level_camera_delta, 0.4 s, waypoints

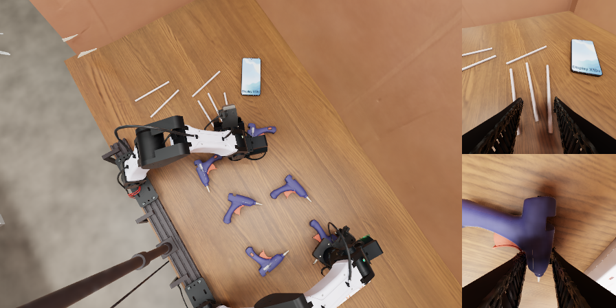R 315 977 -135, -1 100 -1, 77 0 -64, 31. L -14 944 331, -19 55 81, 98 2 22, 45. Camera 999, 1 98 21, 100 -1 0

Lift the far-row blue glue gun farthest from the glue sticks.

R520496503501455499469 L500501499500500500499
